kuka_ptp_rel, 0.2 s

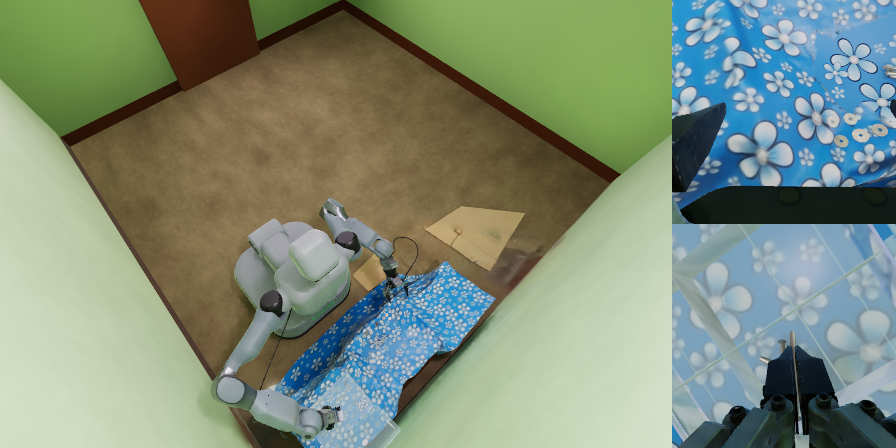R joints -128 -27 72 98 60 -33 -35, 475 -285 90, 17 30 -94, 87 -49 0, 3. L joints 121 -72 -71 -135 -26 29 34, 295 320 108, 77 -26 -59, -29 -96 4, 101. Camera 440 -253 1860, -36 31 -88, 66 76 0

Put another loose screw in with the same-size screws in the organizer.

R: PTP_REL {A1 2.37, A2 -2.22, A3 -4.83, A4 -0.30, A5 3.07, A6 2.62, A7 1.85}
R: GRIP(0.0)
